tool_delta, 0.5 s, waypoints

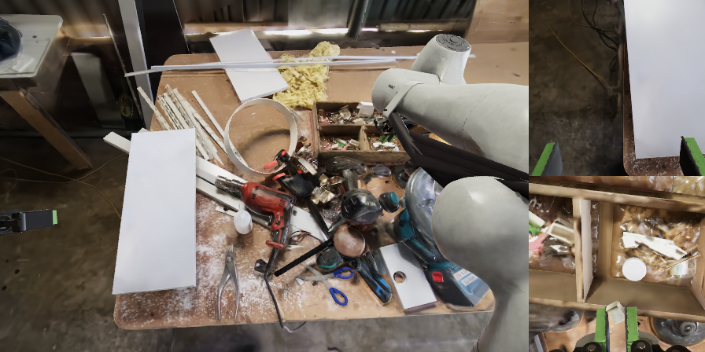R 366 757 551, -4 100 4, 99 3 13, 15. L -410 506 196, -2 89 46, 100 -1 7, 88. Camera 886, 0 88 48, 100 0 0

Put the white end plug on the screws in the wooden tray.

R548543565502501514485 L500500500500500500501
